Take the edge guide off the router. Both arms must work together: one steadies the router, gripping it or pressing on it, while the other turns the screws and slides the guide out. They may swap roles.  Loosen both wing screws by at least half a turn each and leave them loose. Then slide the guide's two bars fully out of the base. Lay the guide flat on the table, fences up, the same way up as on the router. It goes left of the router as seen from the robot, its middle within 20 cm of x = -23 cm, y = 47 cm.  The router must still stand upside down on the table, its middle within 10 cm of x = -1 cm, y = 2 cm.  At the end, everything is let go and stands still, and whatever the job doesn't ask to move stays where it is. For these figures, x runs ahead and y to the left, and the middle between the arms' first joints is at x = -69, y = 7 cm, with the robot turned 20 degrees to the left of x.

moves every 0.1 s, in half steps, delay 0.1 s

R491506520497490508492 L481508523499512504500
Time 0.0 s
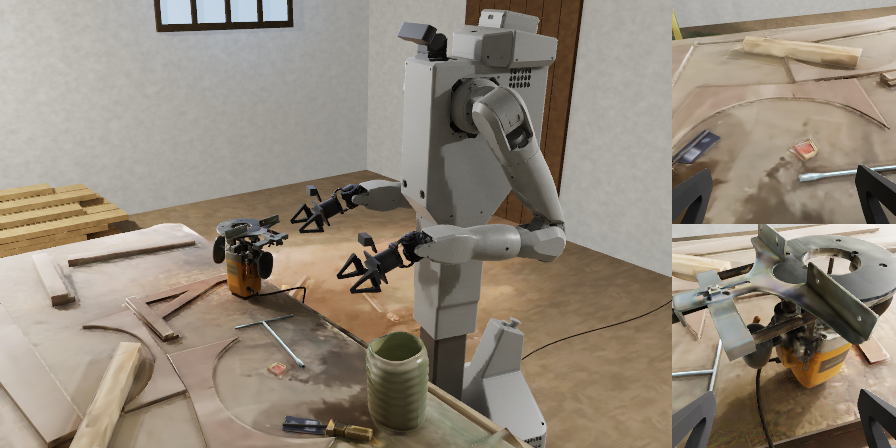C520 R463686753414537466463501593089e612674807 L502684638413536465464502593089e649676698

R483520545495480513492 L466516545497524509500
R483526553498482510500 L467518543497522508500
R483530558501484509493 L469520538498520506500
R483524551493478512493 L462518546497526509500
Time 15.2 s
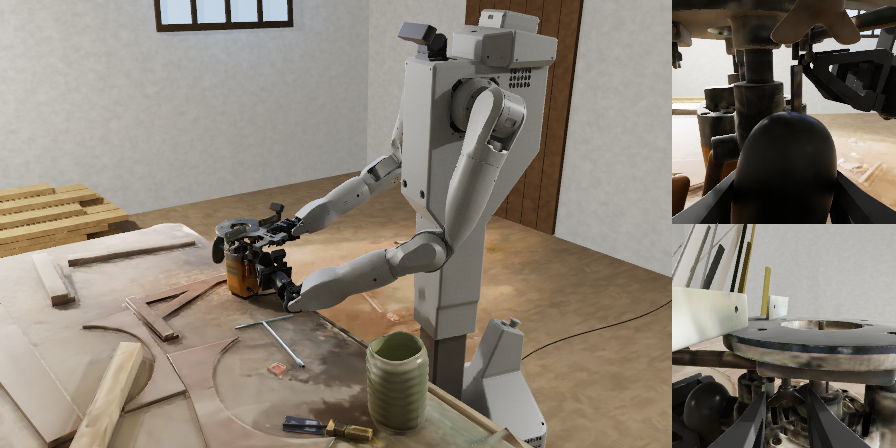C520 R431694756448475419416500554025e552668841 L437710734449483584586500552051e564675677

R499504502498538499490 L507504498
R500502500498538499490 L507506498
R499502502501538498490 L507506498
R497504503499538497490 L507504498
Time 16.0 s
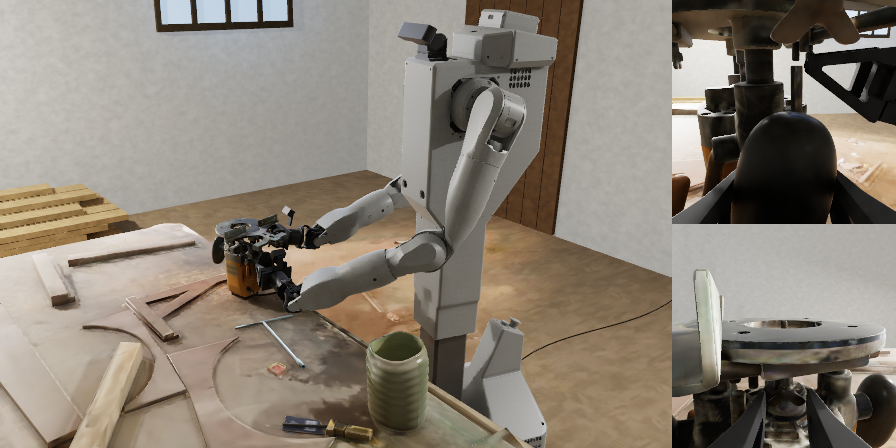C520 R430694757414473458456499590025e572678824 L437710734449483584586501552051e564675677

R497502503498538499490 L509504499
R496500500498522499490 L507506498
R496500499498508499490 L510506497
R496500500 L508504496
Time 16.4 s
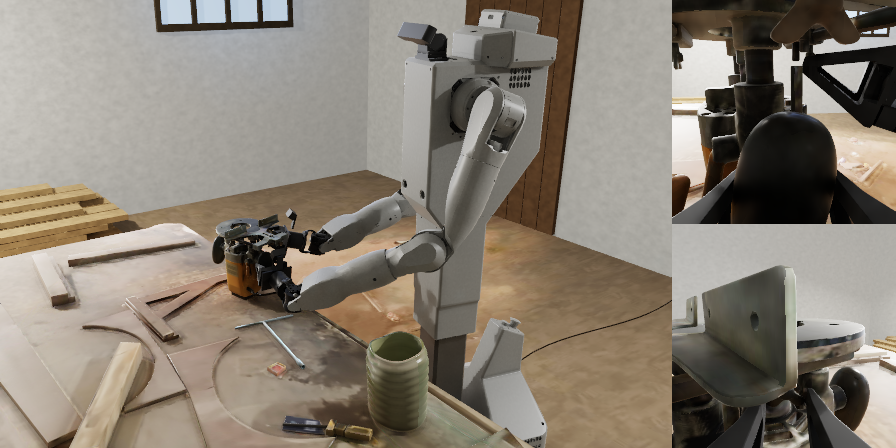C520 R430694757407473474473501596026e577681814 L437710734449483584586501552051e564675677

R496500500 L508506496
R496500500 L508506496
R496500500 L508504496
R496500500 L508504496
R496500500 L508504496
R496502500501500498518 L508504496
R496502500501500498518 L508506496
R496502500501500498516 L508506496
L506504496
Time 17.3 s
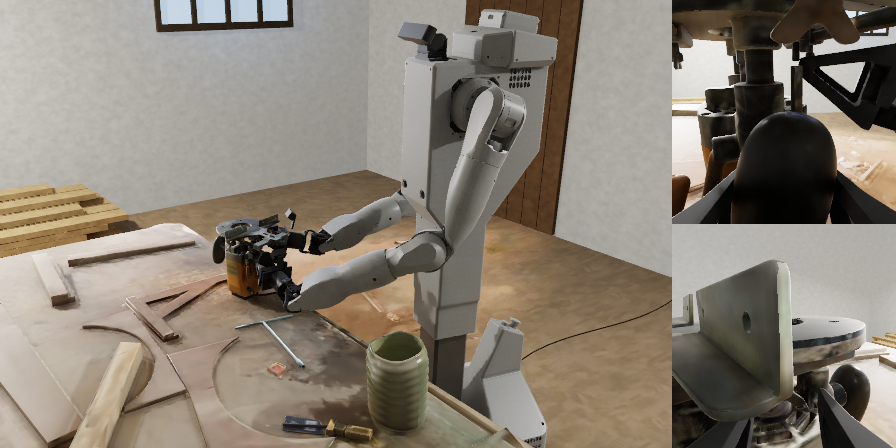C520 R430694757407474475473502596041e577681815 L438710734450483585586502551051e564675677

L506502496
L506502496
L506504496
R523502519502492494500 L506504496
R546506536504484489500 L506502496
R539506538505490491500 L506504496
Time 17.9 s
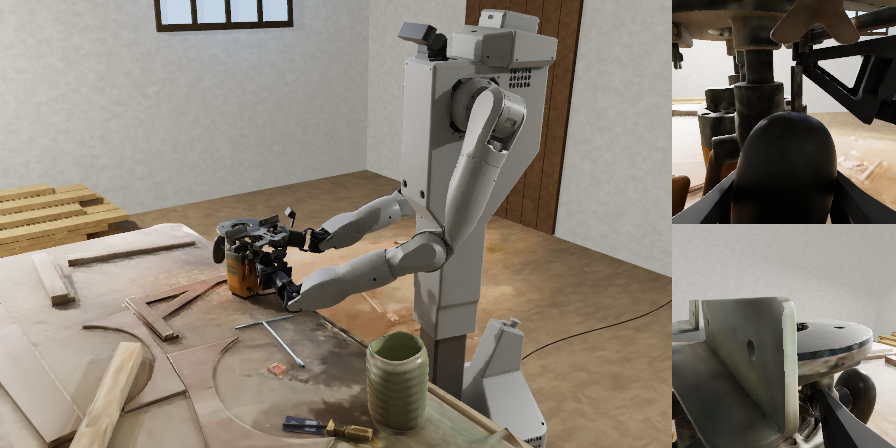C520 R431693757408475470468502595041e577680817 L438710734450483585586502551051e564675677

R530510545509488486500 L506504496
R525502548508482479500 L506504496
R521480553510476478495 L506504496
R508480571515478476494 L506504496
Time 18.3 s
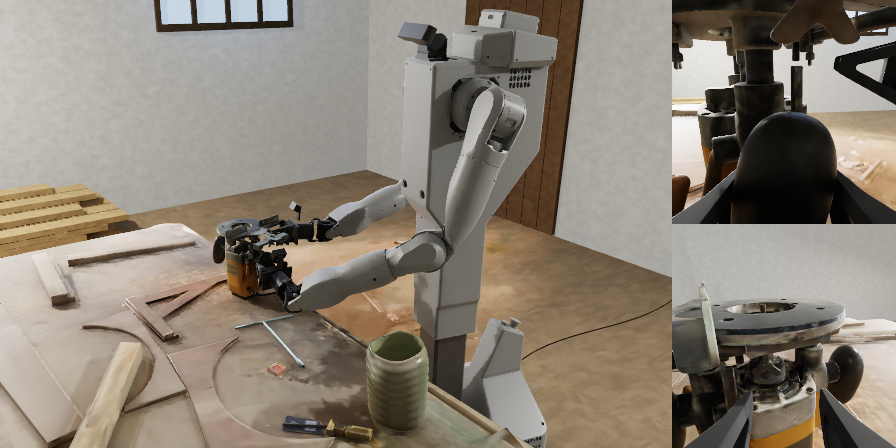C520 R437694766410488458458502591041e582674833 L438710734450483585586502551051e564675677

R509486567518476475493 L506504496
R513486558518474475500 L506504496
R510482548520476475500 L506504496
R502478541522476476500 L506504496
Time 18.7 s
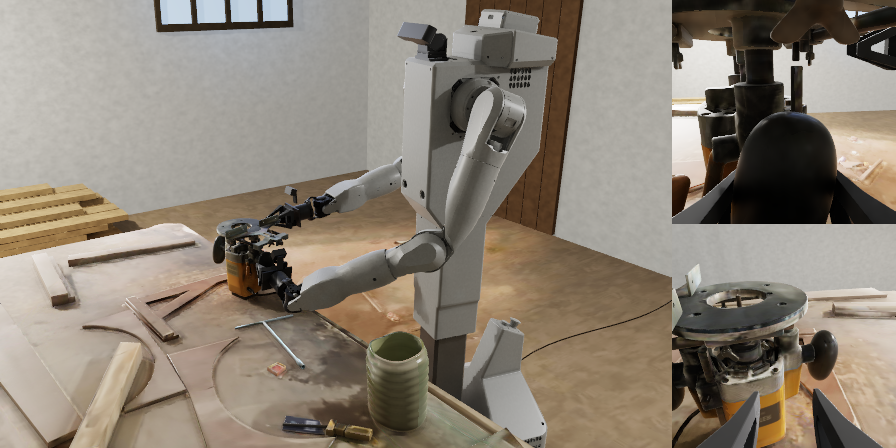C520 R438690781419512443443501582033e578659855 L438710734450483585586502551051e564676677

R489468524522476476495 L508504501503494499490e518506485
R479460511522478476495e439444554 L512504507503486499490e533512486
R471450502523480479495e428448546 L515506512501476496490
R466444500522480480500 L518506520501470496490
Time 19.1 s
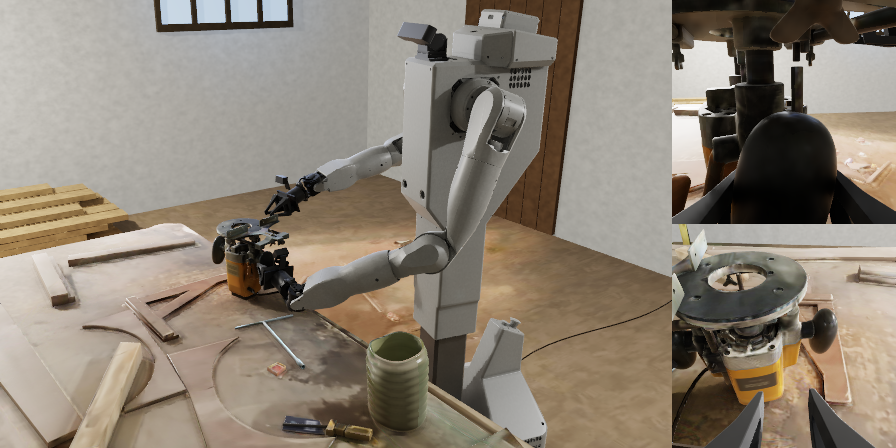C520 R436685785431533436432501573027e569648868 L438710735445483582583502556051e568677676

R468448499525480479500 L521506525503466497490
R465448502526480482500 L517506528503466497490
R462448494525480484495 L517506530503468497490
R461452490524482486495 L514506531505466498490
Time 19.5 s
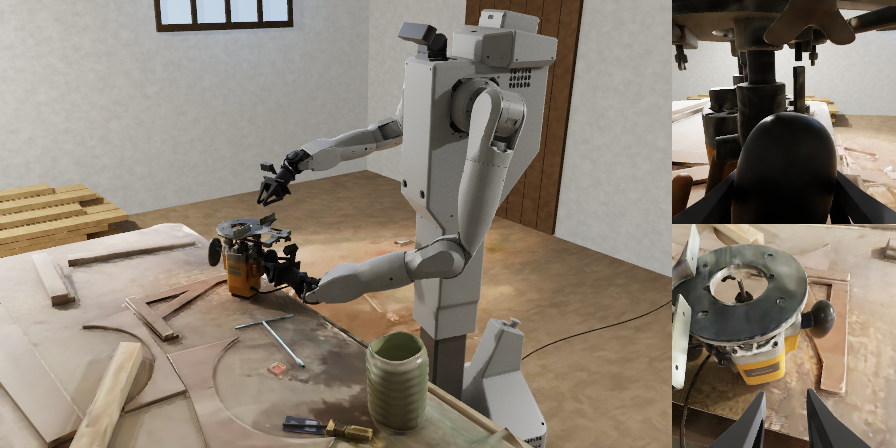C520 R429674784449555434421500562023e551635875 L441710739426484565566503575051e580681681

R470468493516490491500 L513506524505480498490
R461478477515492493500 L510506525503482497490
R462496454517490487500 L509504527503478497490
R465504451517490487500e417500465 L511508528503478497490
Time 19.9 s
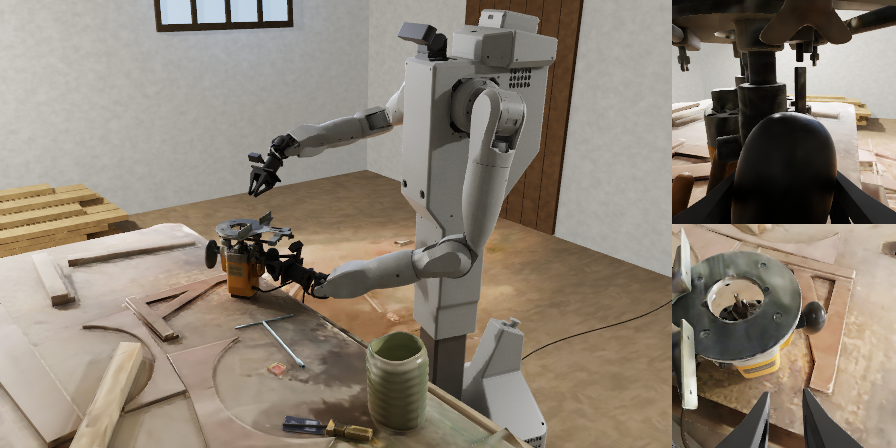C520 R425671782457565438417500556021e538628876 L441710742417483552552504585051e585683687

R446492439519490490500e402512449 L509506529505482498490
R431486426521490489500e386520433 L507506528505482498490e510500519
R424490410526488488500e372524414 L509506533505478498490e511500523
R433492420521490489500e386516426 L509506527505488498490
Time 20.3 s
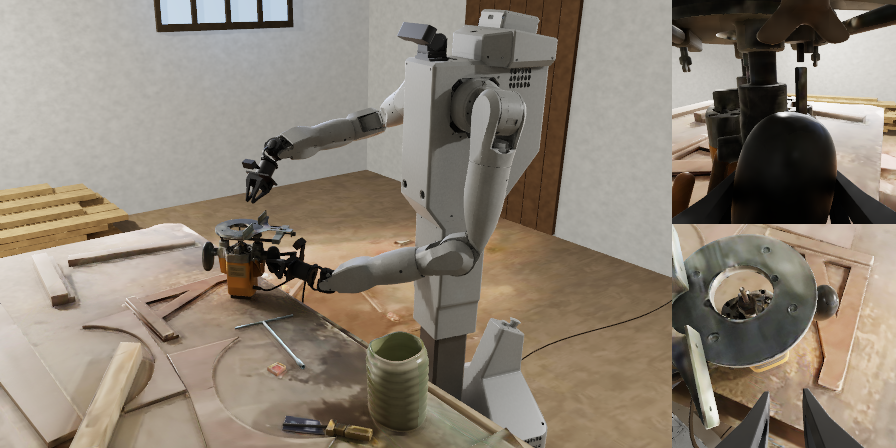C520 R421672777461570440416500554021e531629872 L441710745411482541541504591051e588683691

R448496428519490490500e402512436 L508506518505498498490e500500494
R437494415521490489500e389512421 L507508522503492497490
R443488428518492492500e403508432 L508506520503492497490e496500494
R435488416521490491500e390508417 L509506529505488498490
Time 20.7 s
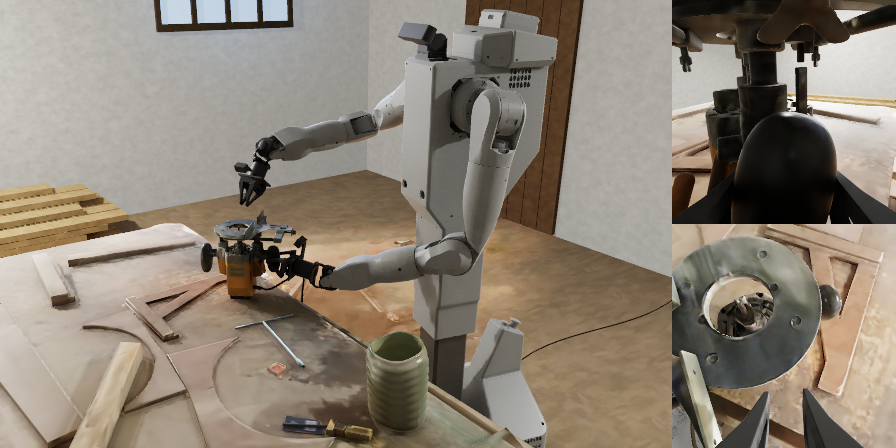C520 R417673771466575444414500551021e522631867 L441710746408482534534504594051e587683691

R443488428517492494500e407504429 L509506522505494498490e495500496
R456488441513494494500e425502443 L510506519505498498490e491500484
R447490429515492493500e413500430 L508506524503492497490
R457488444512494496500e431494445 L509508522503494499490
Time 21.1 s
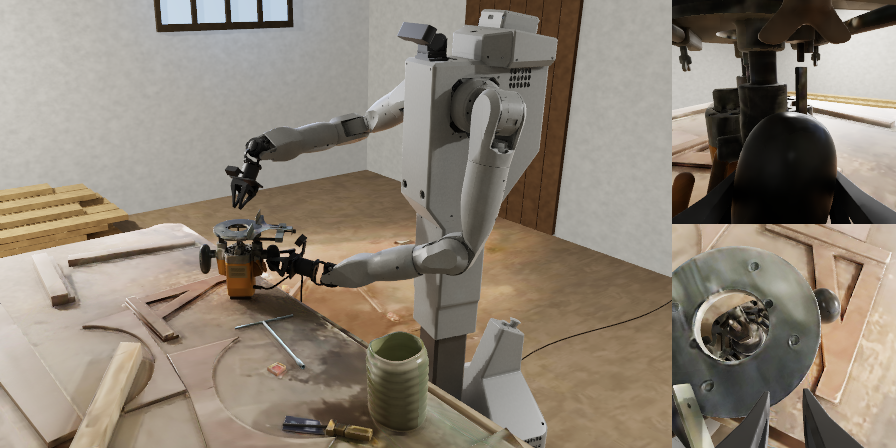C520 R412674764471581448412500548021e512631859 L441710747406482528528504596051e586683691

R466486458509496499500e449494460 L511506523e493500495
R462492448510494497500e440494448 L507506528505488498490
R471490462e461498462 L507506526503490497490e490498505
R482490479e480500480 L510506525503496497490e489498494
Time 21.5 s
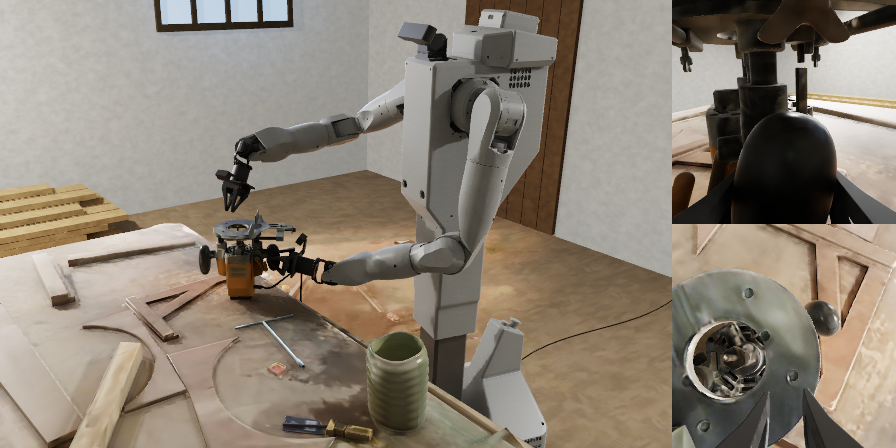C520 R406674757475585453411499545021e504631852 L440710749403482519519503598051e584682691

R479502469505498498500 L507506528505490498490
R486510476506498496500 L509504529504492500490
R483498481e479494482 L509506529505494498490e490498505
R498488482e491494497 L511506521e485498482
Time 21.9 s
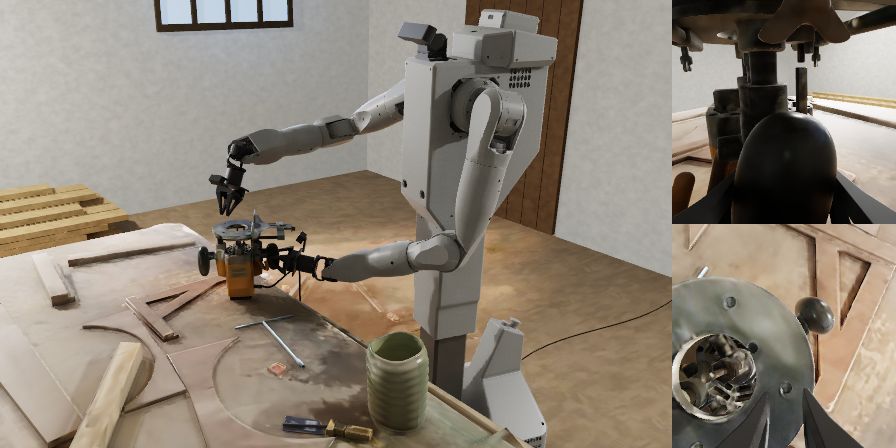C520 R404676754477587456411500545021e500631848 L440710750403482514513503599051e582682693

R491500488 L507506528503492499490
R494506493e492498493 L507506528503492499490e486496514
R495504496e495498496 L509504529505496498490e483496500
R494508487 L505504532505490498490
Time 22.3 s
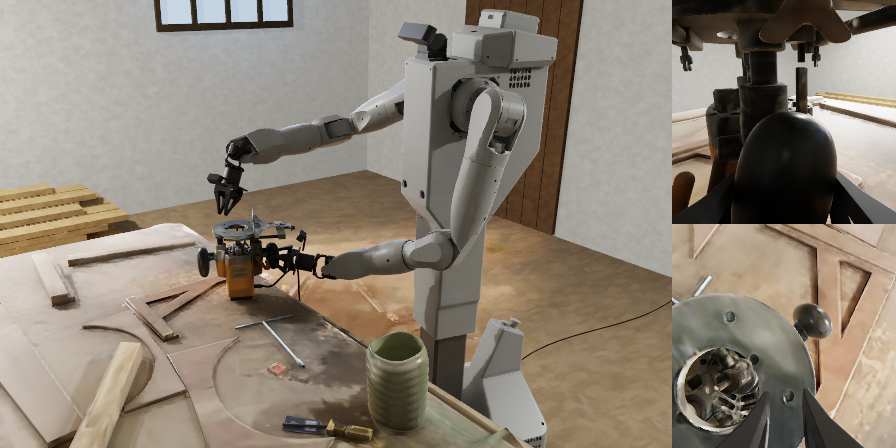C520 R403676752477586455411500545021e498630846 L439710751402482507507503600051e578681693

R495506485e491502488 L507506528503492499490e484494520
R499512487 L506504536503490497490
R501510492e497498497 L507504528e485494512
R501506496e497498497 L509504527e484494498
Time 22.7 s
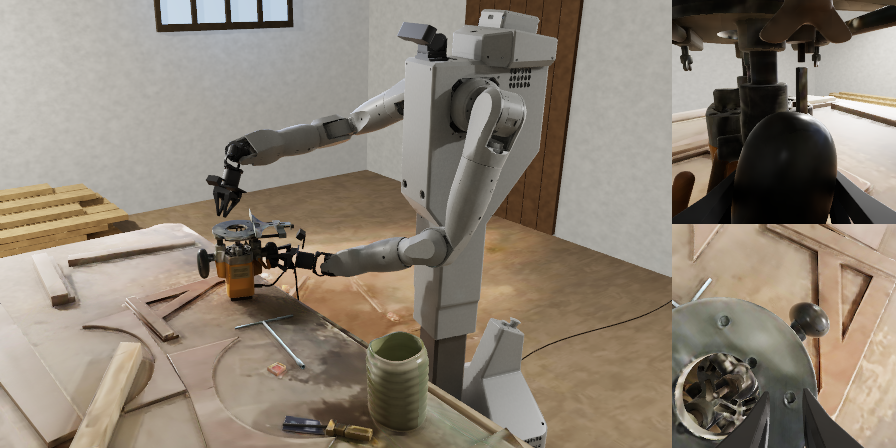C520 R403677750477586455411500545021e497630845 L439710753402482499499503600051e575679695

R501512498 L507504528504496500490
R501518496 L507504526
R501522498 L509504529
R501522496 L510506525
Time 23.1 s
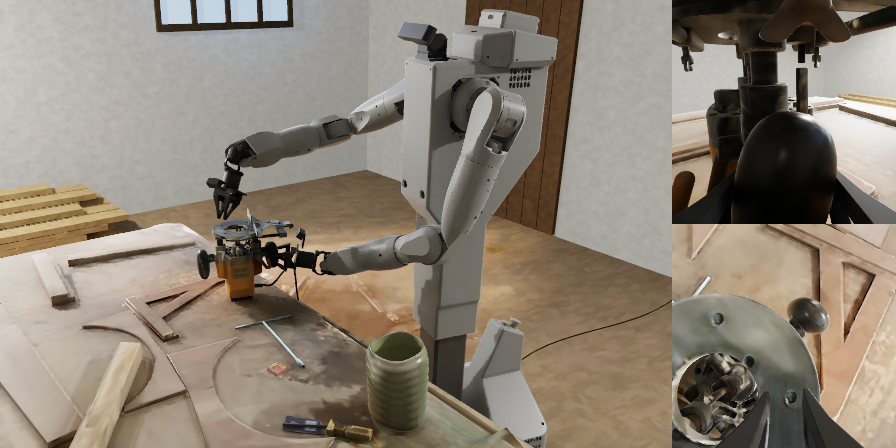C520 R402678750477586455410500544021e497630845 L438710753402481496495503600051e572679696

R504524495e494490500 L511504523
R503522497e492486504 L511504523503504497490
R503518499 L511506523
R500500500 L500500500500500500490
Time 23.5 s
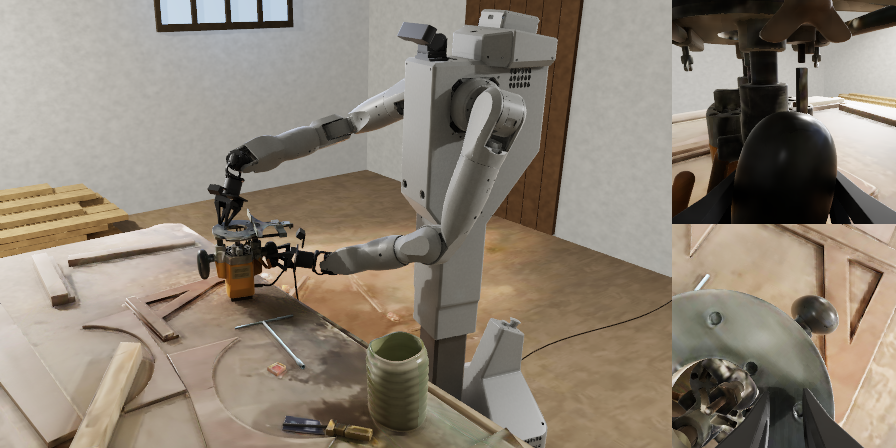C520 R403683749477586455410499544021e497630845 L438710753402482496495503600051e572679696

R500500500
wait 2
R503502499
R501506498 L506502517503504499490
R501506498e496498499 L506502517e496498499
R501508498503498499500 L511506528505506498490
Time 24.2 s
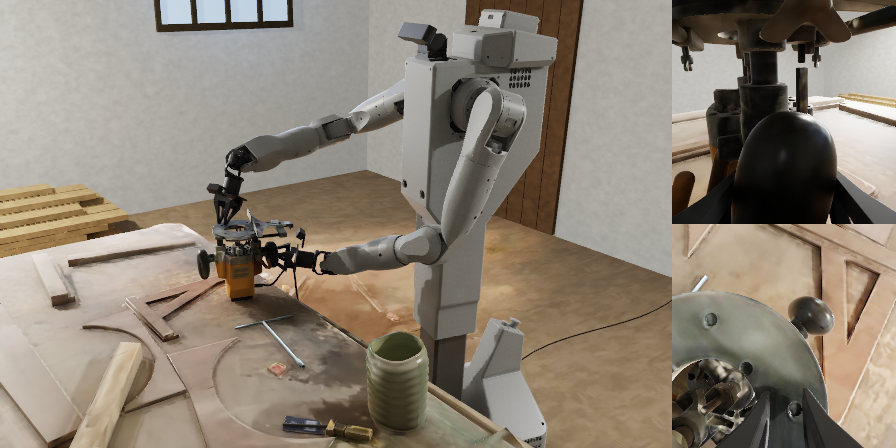C520 R403683749477586454410500544021e497630845 L438710753402482496495503600051e572679696

R500512500 L511506528505506498519
R496512500 L510506525503504499519
R497516501 L510506525503504499517
R500518500 L508500514
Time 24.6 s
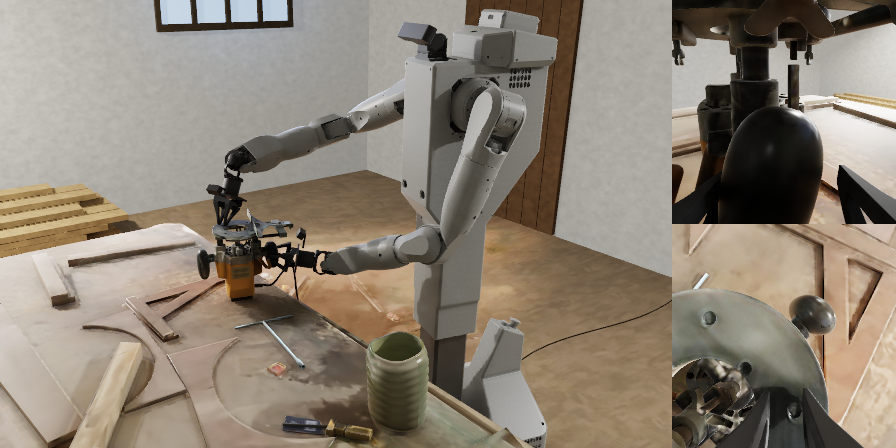C520 R402683749478586455410500544021e496629845 L439711756402483497496500600069e573679695

R499516502e494488504 L534500511499506502500
R499516502e493484506 L565498509500512506500
R500500500500500500500 L500500500500500500500
R500500500500500500500 L500500500500500500500
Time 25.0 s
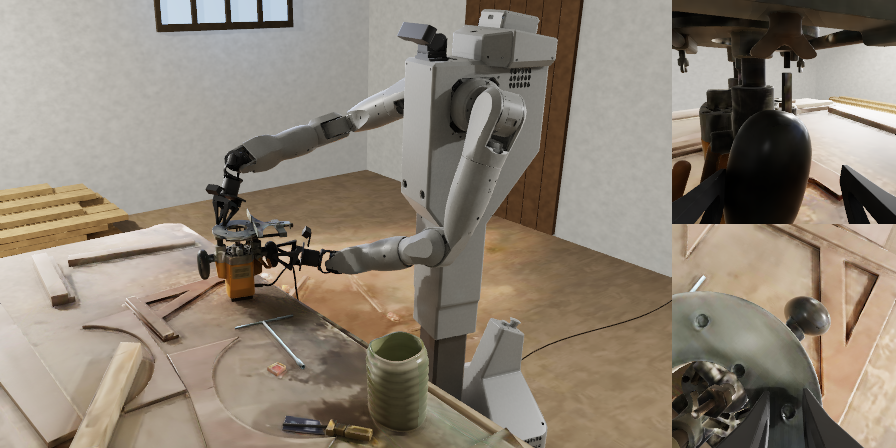C520 R402683750477586454410500544021e495628845 L446713757402481501501501600070e575680694

R501506503 L495482507
R502504501 L500468504504502508500
L498492499
Re503510497 L500496500
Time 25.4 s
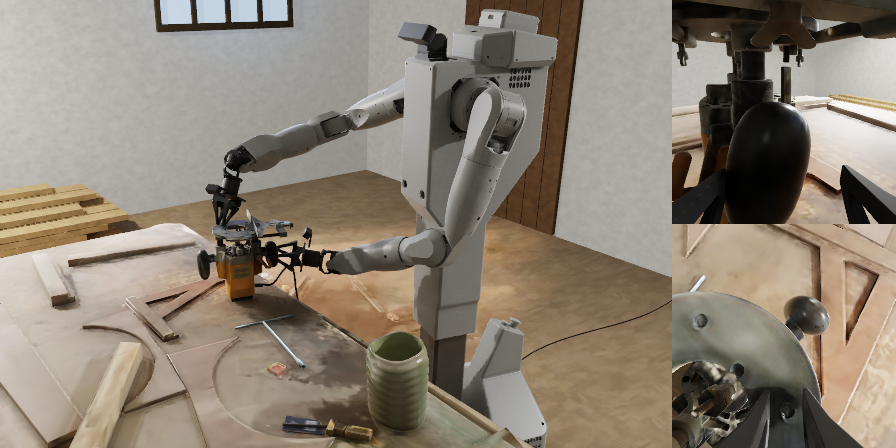C520 R402683750477586454410499544021e495627846 L444710757402482499499499600070e576680694

R500504500e503510497 L499496497
R504508500
R503504497
L500496500
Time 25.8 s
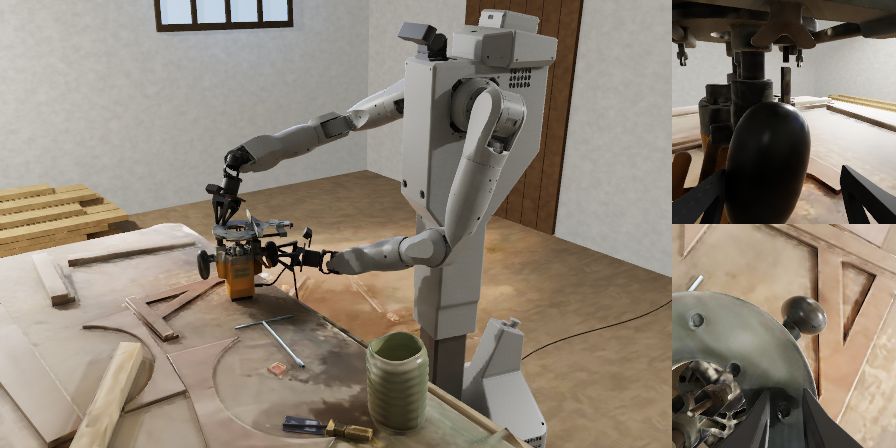C520 R401683750476586455410499544021e495627845 L444710757402482499500499600070e576680693

hold
hold
hold
hold
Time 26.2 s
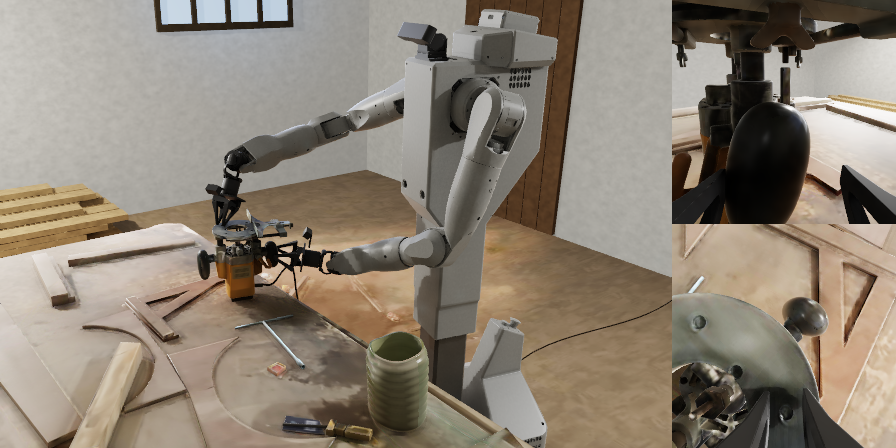C520 R401683749476586454410499544021e495627845 L444710757402481500500500600070e576680692

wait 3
R502496494500496500500 L523500489499506504500
R504492489503492499500 L546500479498510506500
R504492484 L550504452496520505486
R506496479 L541514423497524501486e557512408
R501496485 L522514427498514499493e543506435
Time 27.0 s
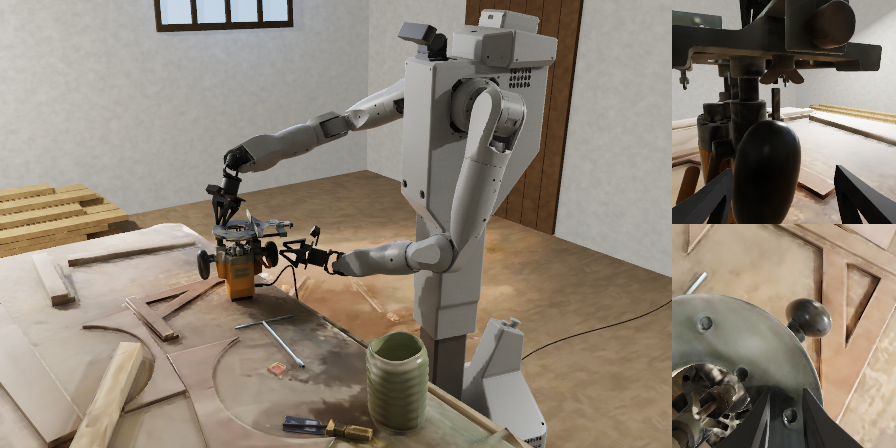C520 R402683747478586455409498541021e494627844 L452706756405475518518502598055e582682682

R500498494e492484504 L510512416501510498487
R498500499e493480508 L507502434500522500487
R500502500 L503488446500518504493
R497502503 L477488436499506502500
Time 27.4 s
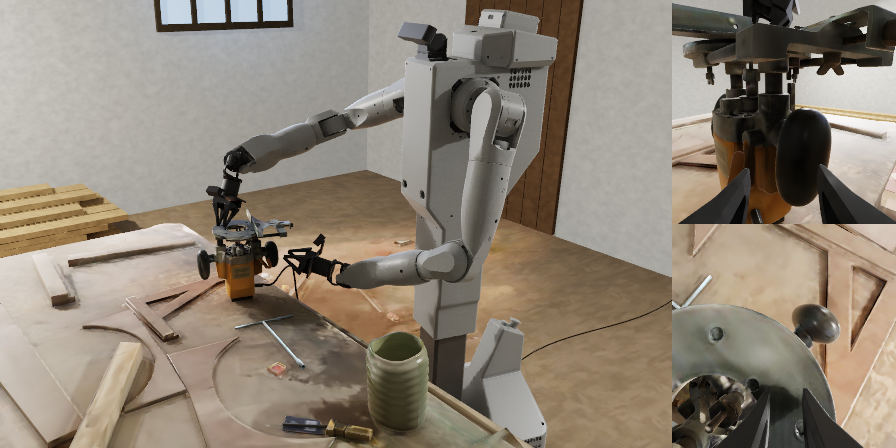C520 R403683746479587455409499541020e493625844 L455707745407475527528501596041e586681669

R499502502 L460484441500504500500
R497504501 L446474455
R499506502e496484505 L440468465501496503500e475494506
R499506502e493482506 L447474476502494501500e479498518
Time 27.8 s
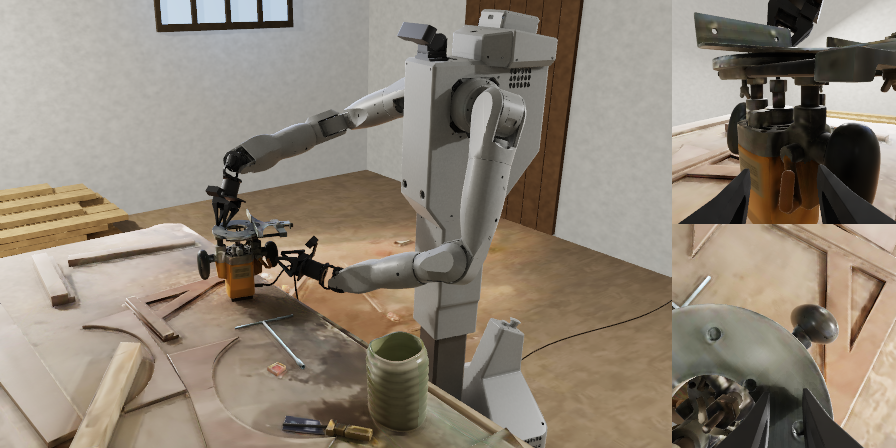C520 R402683746479586454409499541020e493625844 L446701734409473530531502595041e582679662

R499506502 L462486488
R500506500 L477496498
R501508503 L476500489501496498500
R502508501 L477500487
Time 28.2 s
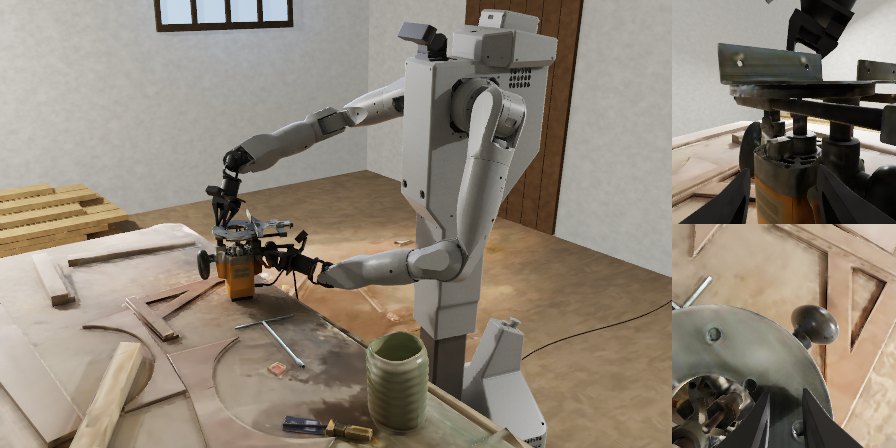C520 R402683746479586454409499541020e492623845 L440698732408473529529502596041e579679664

R501508503 L480496491
R502508501e494484504 L482496491
R502508501e494482504 L483498489
R499506502 L481500487
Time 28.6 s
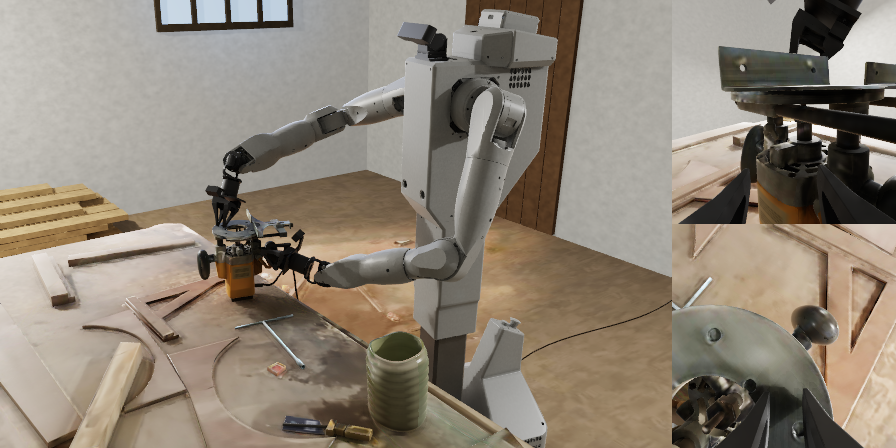C520 R402683746479586454409499541020e492622845 L438697732408472529529502596041e577678664

R502510501 L487502489e500502513
R502512501 L492504493e503504514
R502514501 L498506495
R502516501e495490502 L502512501
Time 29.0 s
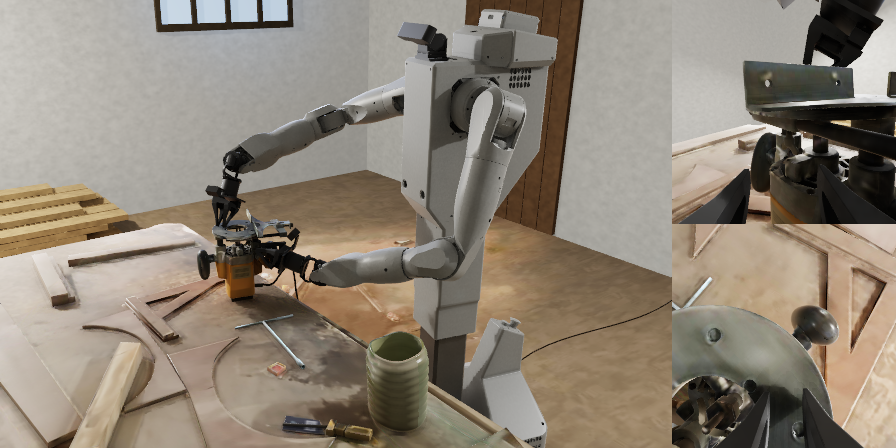C520 R402683746479586454409500541020e491620845 L434694729408471527528502596041e576678665

R502514501e495490502 L502512501
R499512502 L501508498
R503516503 L499506497
R504514501 L499504497
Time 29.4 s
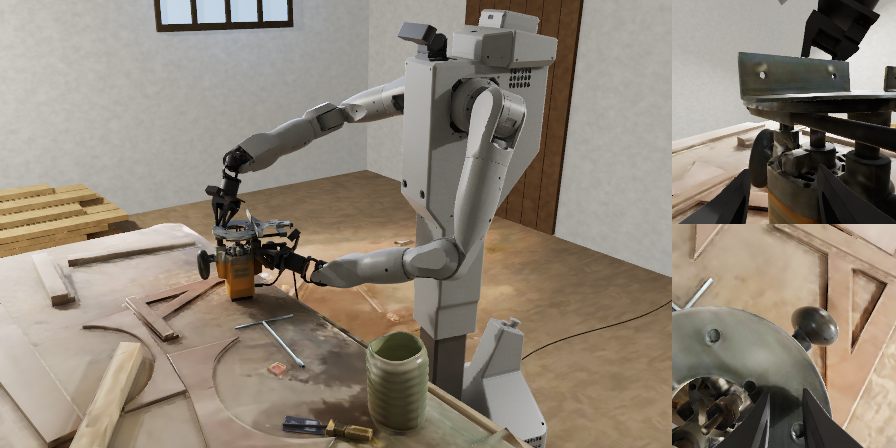C520 R402683746479586454409500541020e490619845 L435696730408472527528502596041e576678665

R502514501
R502514501
R504514501
R504516501
R503516503 L488498504502496501500
R501514503 L476496508502494501500
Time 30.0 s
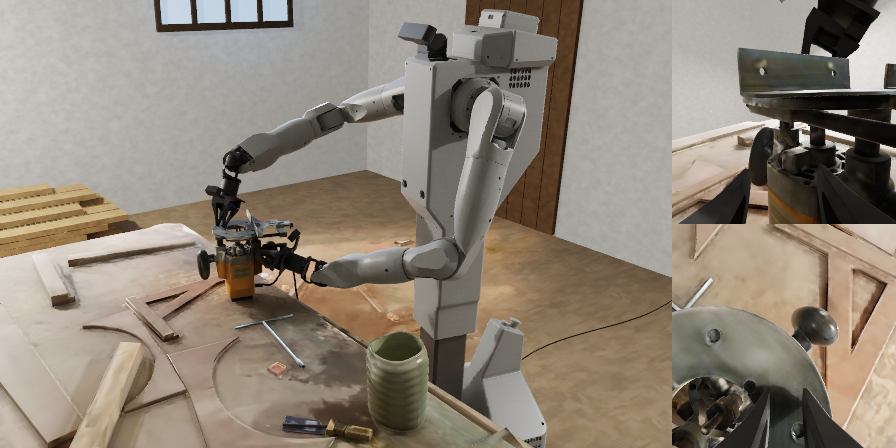C520 R402683746479586453409500541020e490619845 L435697730407473527527501596041e576678667

R504514501 L469490514502494501500
R504514501 L467484514499494502500
R501514503 L466484507499492502500
R501514503 L469490503500492500500
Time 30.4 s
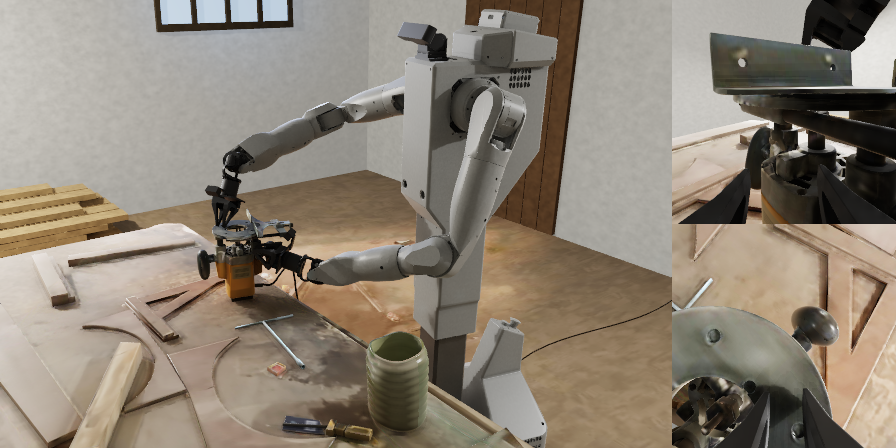C520 R402683746479586453409500541020e490619845 L430696733406473523524500597041e573678671

R503514503 L476492506
R504516501 L483492506499498502500
R502514501 L482492502499496502500
R501514503 L481494499
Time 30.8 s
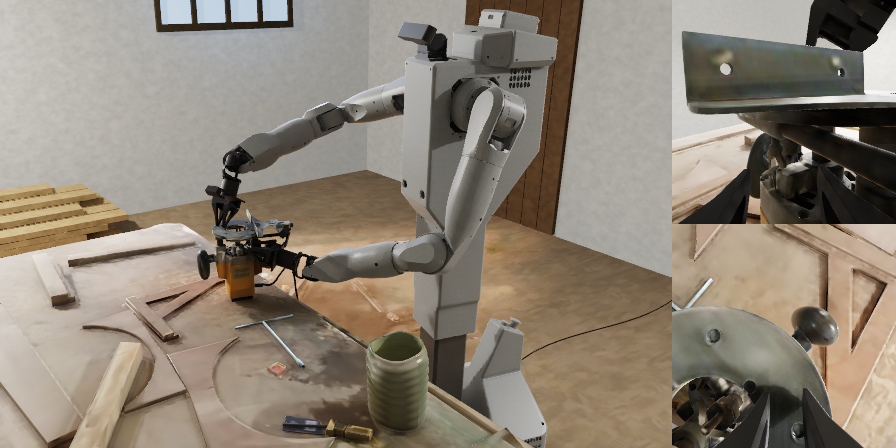C520 R402683746479586453409500541020e490619845 L426696734406473519520500598041e569677675

R504516501 L482492502500496500500
R502514501 L486492503
R501514503 L493492502499498502460
R504514501 L496496499499500502460
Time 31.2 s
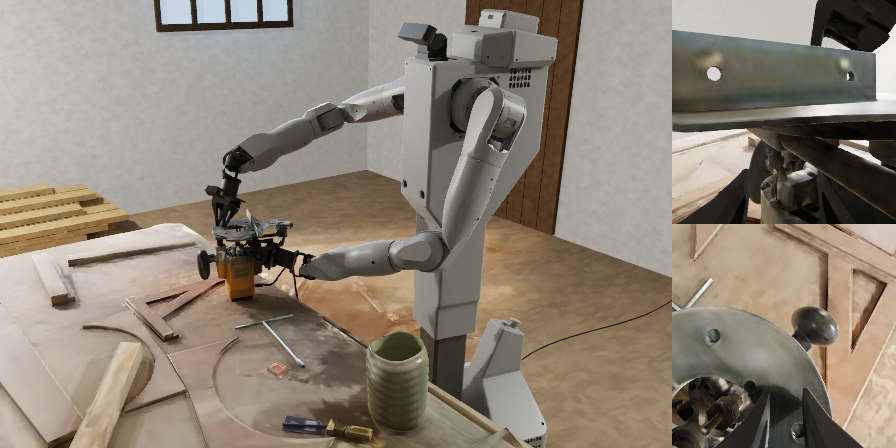C520 R402683746479586453409500541020e490619845 L424695735405473518518500598027e567677676

R504514501 L498498495500500500473
R503516503 L497498501500502500491
R504516501
R504514501
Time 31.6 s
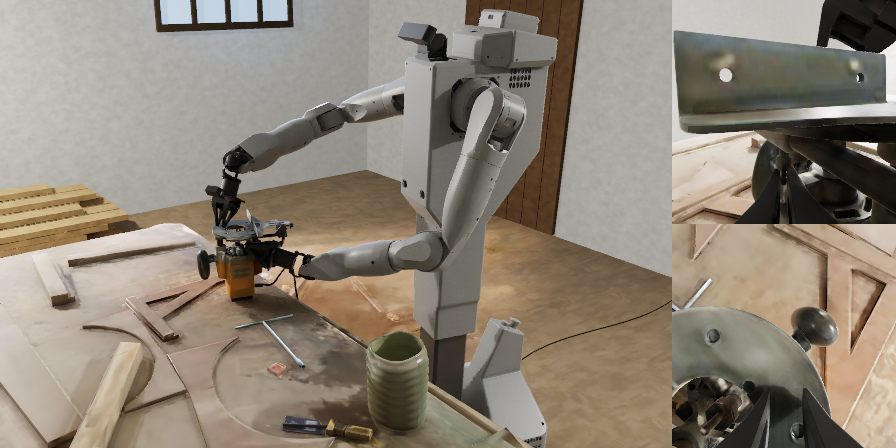C520 R402683746479586454409500541020e490619845 L424695733405473516517500599004e567677676

R504514501 L499496504
R504514501 L499496504497516497496
R504516501 L498498506496532494496
R504516501 L496496505495540492496
R504514501 L496498499495538492496e491490456
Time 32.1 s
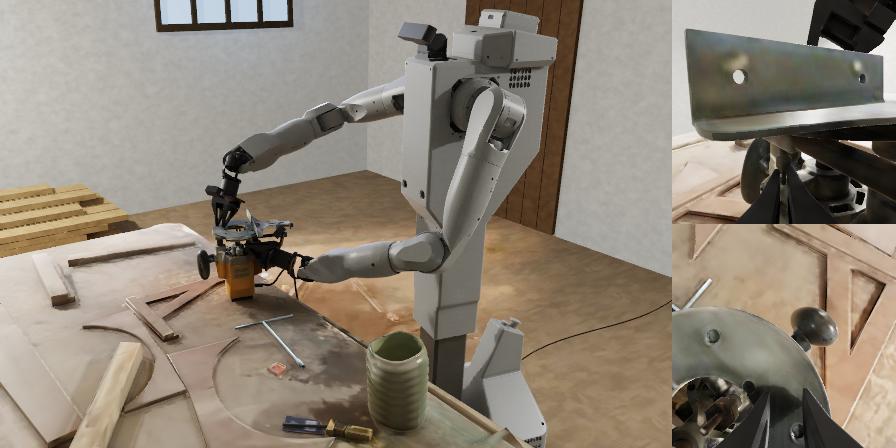C520 R402683746479586453409500541020e490619845 L424695734409476533534500594004e567676671

R504514501 L497498501495536492496e488488464
R506514502 L500500504495536492496
R506516502 L497498501494536493496
R504514501 L497498501494538493496
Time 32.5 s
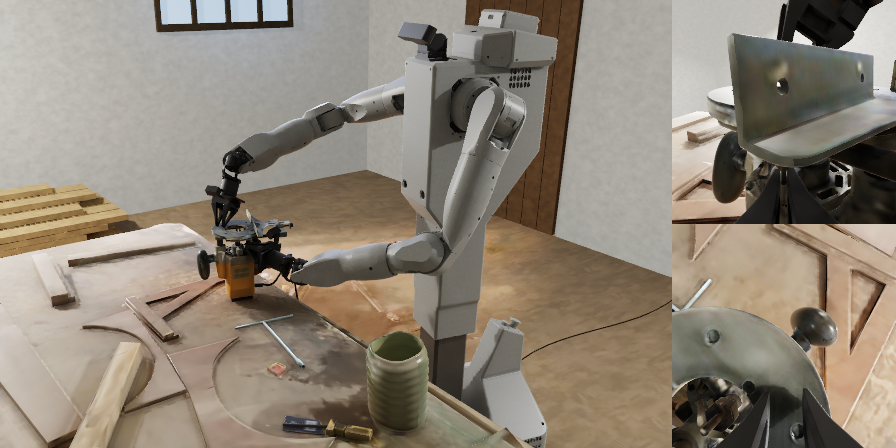C520 R402683746479586453409500541020e490619845 L424695734420483557558500582004e563673663

R504514501 L497498501494538493496
R504514501 L497498503491536495496
R504514501 L499496504491536495496
R504514501 L499496504491536495496
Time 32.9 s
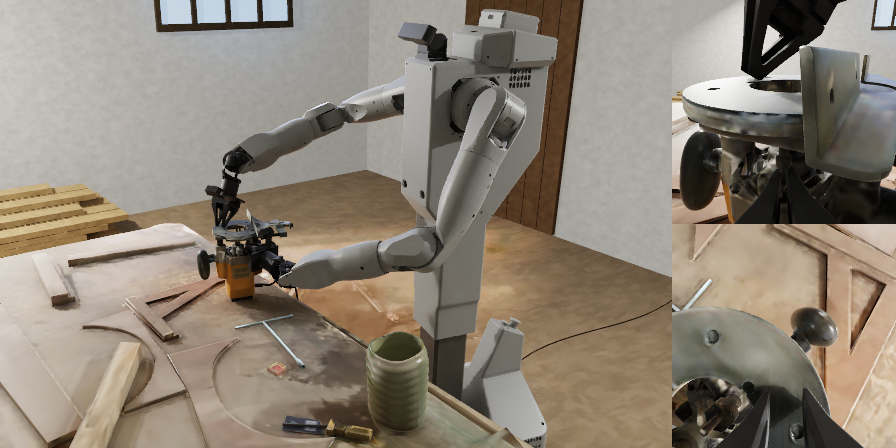C520 R402683746479586453409500541020e490619845 L424696734437489577577500563004e556667659

R504514501 L499496504493538495496
R504514501 L499494504492538497496
R504514501 L498492506492538497496
R504514501 L498494506492538497496e441466532
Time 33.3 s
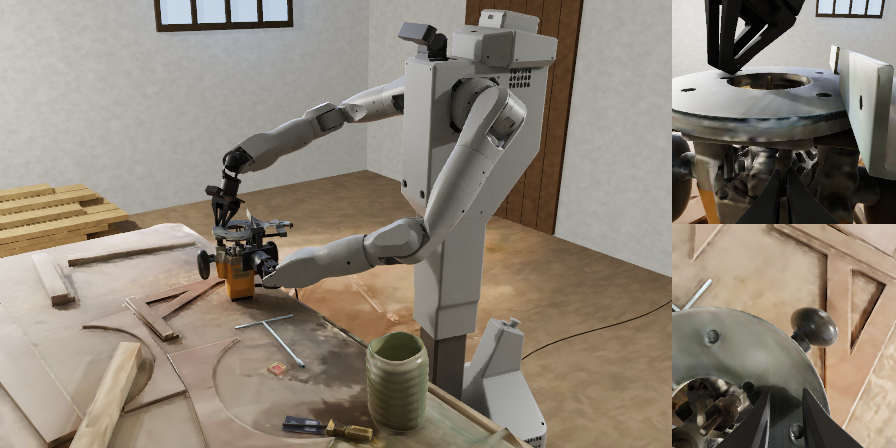C520 R402683746479586453409500541020e490619845 L425696734460496591591500540004e545661660

R504514501 L500492506492538499496e438462541
R503514503 L503494510494538500496
R504514501 L504494508492538499496
R504514501 L503492510492540499496
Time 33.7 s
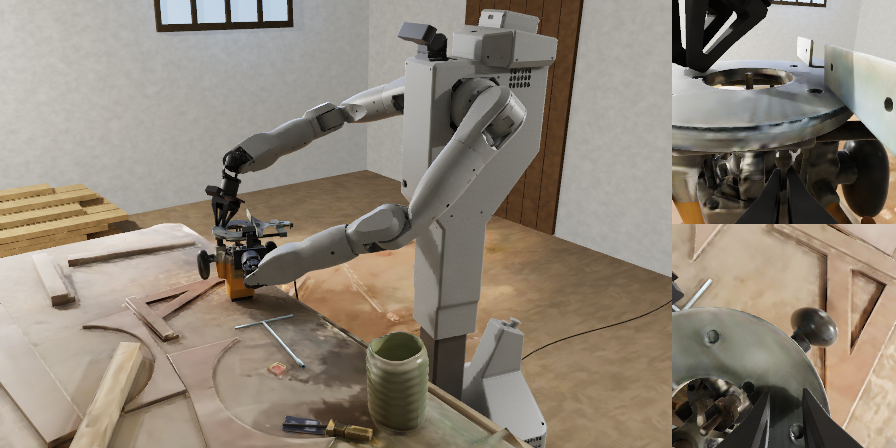C520 R402683746479586453409500541020e490619845 L425696734484501599599499516004e534653668

R504514501 L501492509496524500496
R504514501 L500490511499512502496e472472536
R504514501 L500490511
R504514501 L501492509
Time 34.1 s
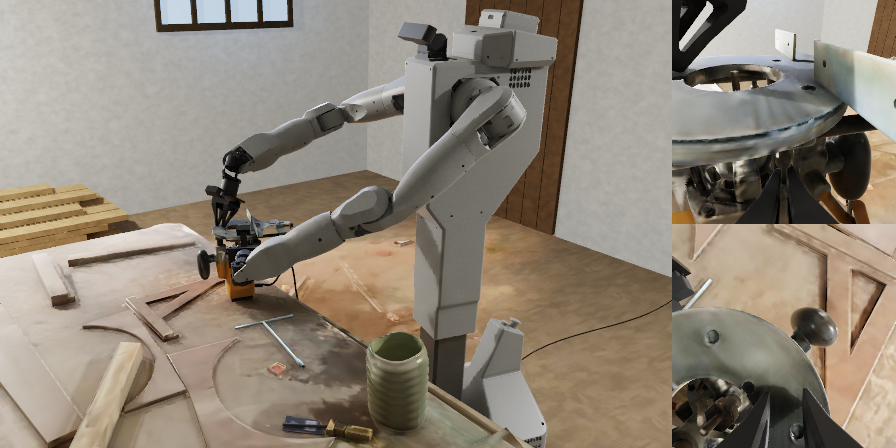C520 R402683746479586453409500541020e490619845 L425696734494505600600499506004e526646676

R504514501 L502492507
R504514501 L504492508
R504514501 L502492507
R504514501 L502492507
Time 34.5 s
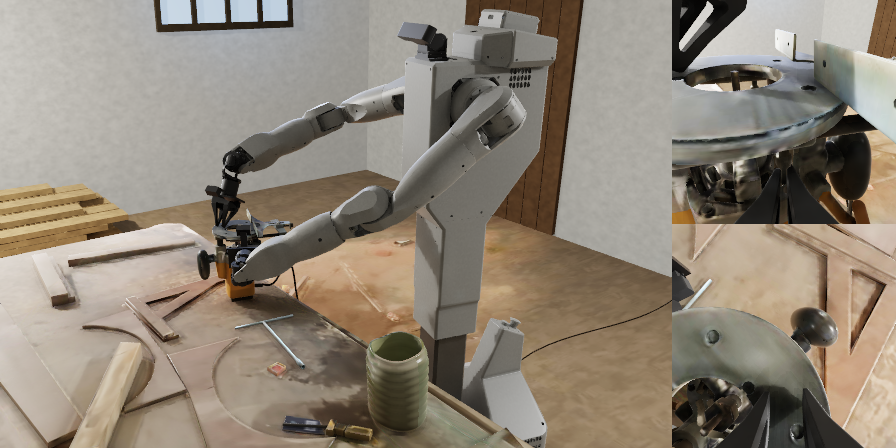C520 R402683746479586453409500541020e490619845 L425696734494505600600499506004e526646676

R504514501 L502494507
R504514501 L502494507
R504514501 L502494507502502501533
R504514501 L504496506500502500533
R504514501 L499500504498500499525
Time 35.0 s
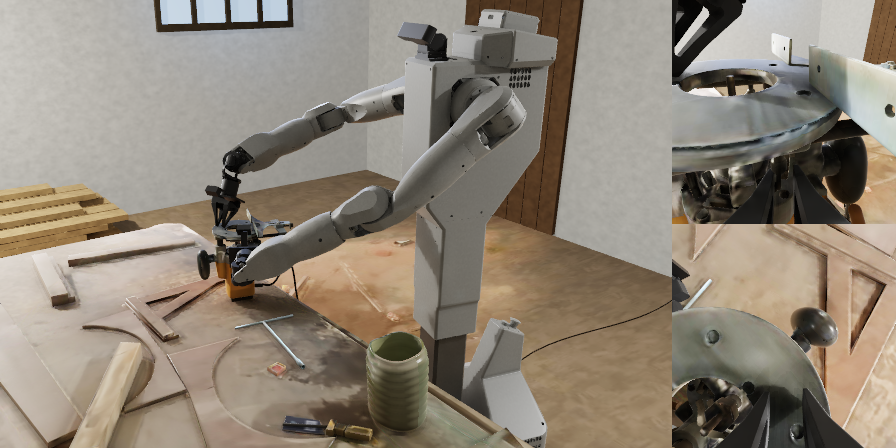C520 R402683746479586453409499541020e490619845 L426694736497502600600500503031e526646676

R504514501 L495508490498496499506e497498501
R506514502 L494508487
R506514502 L495506492
R506514502 L498506493
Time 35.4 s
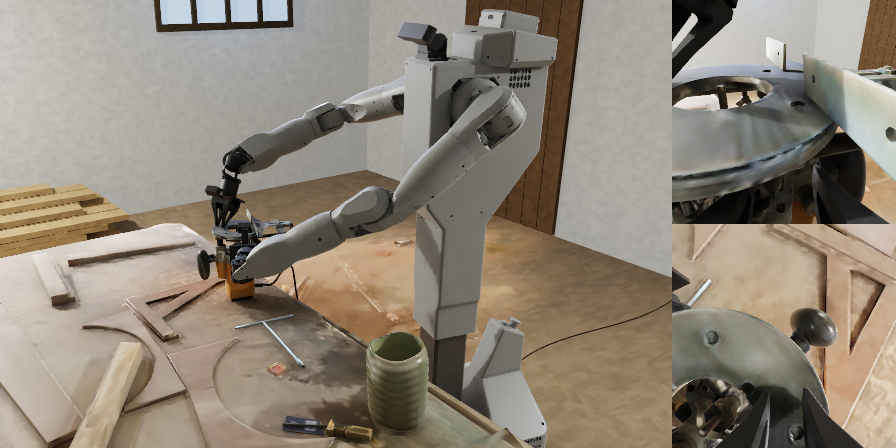C520 R402683746479586453409499541020e490619845 L426695737497503600600500503036e526647675

R504514501 L496506492502484501500
R504514501 L498504495506470500500
R506514502 L505502493510462502500
R506514502 L510504491510464502500
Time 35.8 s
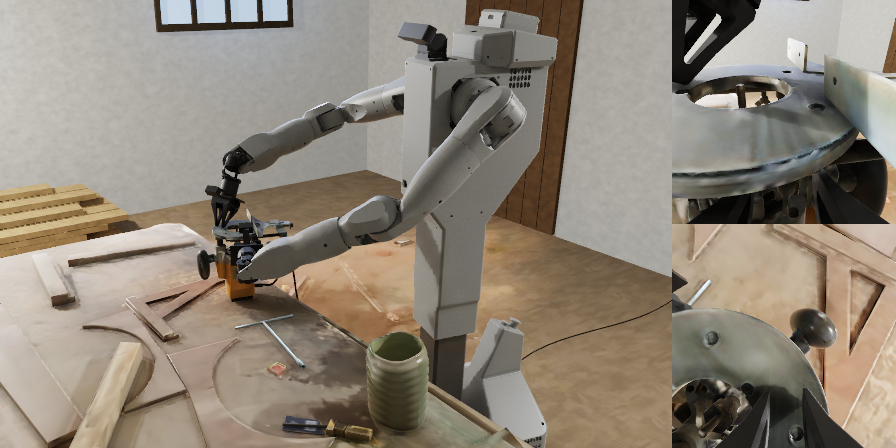C520 R401683746478586453409499541020e490619845 L424695737478500597597500522036e535654668

R506514502 L510506489508466501500
R506514502 L507508492508464503500
R506514502 L508504496507466505500
R506514502 L510506497507466505500
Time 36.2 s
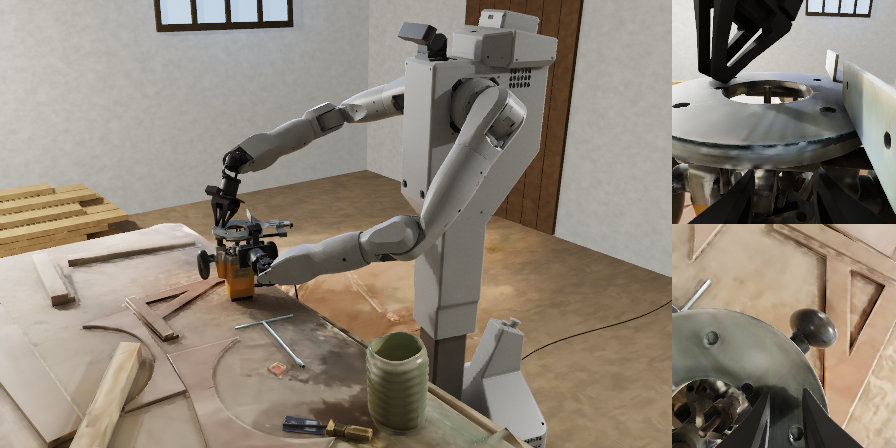C520 R401683746478586453409499541020e490619845 L423694736455494589589500545036e547662661

R506514502 L511508498507466505507
R506512502 L508508495507466505507
R506514502 L508508495505466504507
R506514502 L508504496505464504500
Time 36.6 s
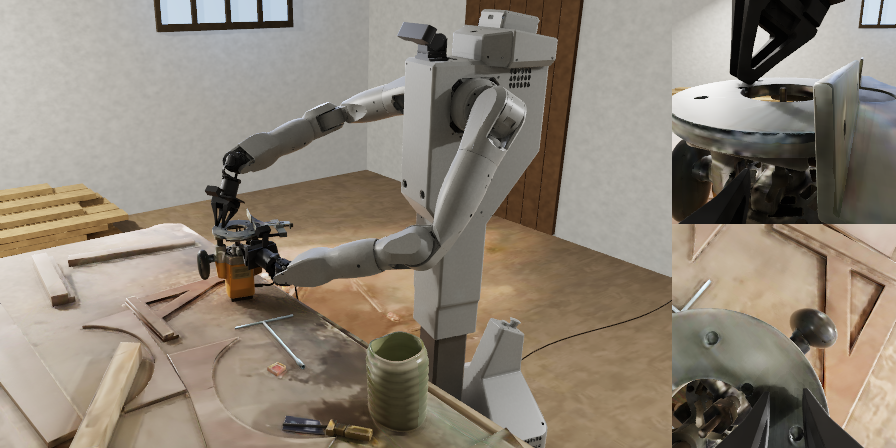C520 R401683746478586453409499541020e490619845 L423695736432488572572500569043e558670661

R506514502 L507500498506464507500
R506514502 L506504500505466508500
R506514502 L504504501504466508500
R506514502 L504500508504466506500
